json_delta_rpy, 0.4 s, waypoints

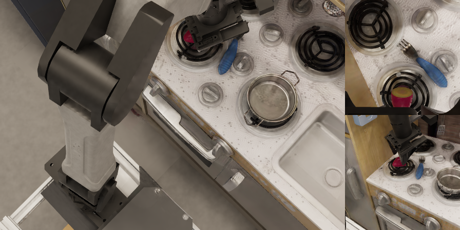R 359 87 60, 30 -1 -96, -43 -89 -12, 60. Camera 61 -137 824, 18 17 -97, 70 -71 0

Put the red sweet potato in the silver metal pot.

{"arm": {"position": {"x": 9.2, "y": -1.5, "z": -17.5}, "rotation": {"roll": 0.2, "pitch": -0.8, "yaw": -0.3}}}
